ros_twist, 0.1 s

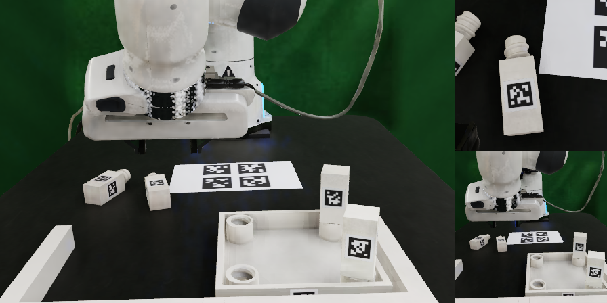R 399 -92 100, -61 -10 -78, -9 99 -5, 60. Camera 991 -19 283, -95 1 -31, 2 100 -3

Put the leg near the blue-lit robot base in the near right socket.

twist: {linear: {x: -0.015, y: -0.023, z: -0.014}, angular: {x: 0.04, y: 0.15, z: 0.19}}
gripper: {position: 0.060}
